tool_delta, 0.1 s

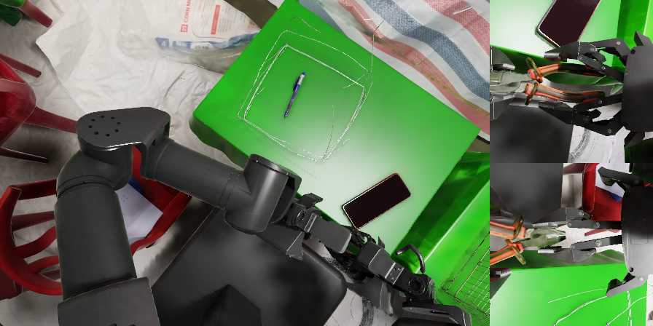R 226 777 -111, -55 74 39, 58 0 82, 50. L 171 777 -83, 50 82 -27, -49 1 -87, 23. Camera 872, 0 99 10, 100 0 0

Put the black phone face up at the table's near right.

R500501492501500501530 L501500499500500500477
